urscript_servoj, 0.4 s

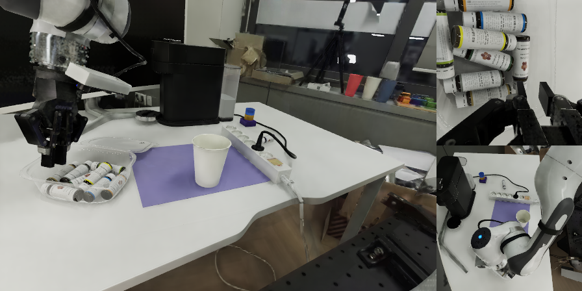R joints -3 42 33 -106 -6 135 -22, 512 328 79, -25 19 -95, -74 60 31, 23. Camera 44 253 321, 77 -48 -43, -48 -87 11
servoj([-0.0472, 0.7386, 0.5722, -1.8474, -0.1131, 2.3540, -0.3920])
rq_move(190)

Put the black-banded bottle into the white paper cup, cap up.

servoj([-0.0145, 0.7824, 0.5429, -1.8388, -0.1228, 2.3940, -0.3883])
